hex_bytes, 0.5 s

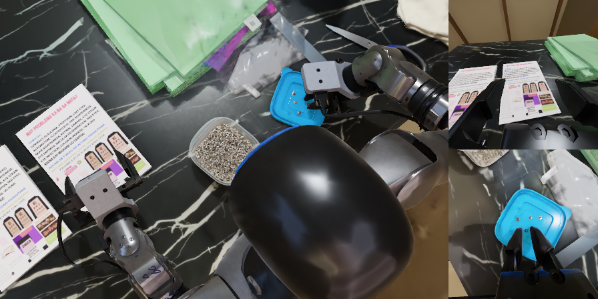R 159 899 323, -57 82 -10, -15 2 99, 14. L -210 808 178, -49 34 81, 86 1 51, 82. Camera 914, 0 97 25, 100 0 0

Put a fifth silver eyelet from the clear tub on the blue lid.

B356A572A8E67EC67FD88802804801800800800000
